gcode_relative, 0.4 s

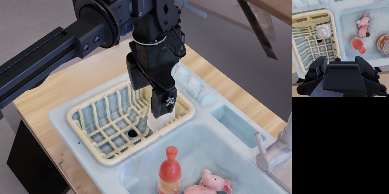R 284 64 200, 1 -4 -100, -16 -99 4, 51. Camera 73 -214 569, 40 55 -73, 80 -60 0

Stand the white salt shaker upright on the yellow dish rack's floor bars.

G91 G1 X27.2 Y16.8 Z-19.7 A1.0 B1.5 C4.0 S50.6
